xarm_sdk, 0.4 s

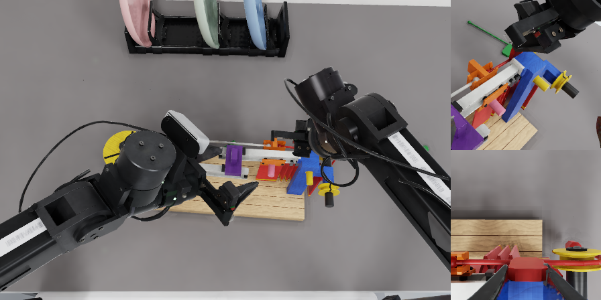R 315 -179 193, 37 -1 -93, -7 -100 -1, 22. L 233 -29 270, 40 -78 -48, -76 -58 31, 85. Camera -5 9 853, 42 -4 -91, 0 -100 4
right.set_servo_cartesian([315.3, -178.6, 192.6, -179.1, -21.8, -4.3])
right.set_gripper_position(213)
left.set_servo_cartesian([232.6, -29.0, 270.0, 147.4, -55.5, -24.8])
left.set_gripper_position(844)

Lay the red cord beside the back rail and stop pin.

right.set_servo_cartesian([314.9, -178.4, 192.1, -179.1, -21.8, -4.3])
right.set_gripper_position(317)
left.set_servo_cartesian([232.4, -29.0, 270.1, 147.4, -55.4, -24.8])
left.set_gripper_position(850)
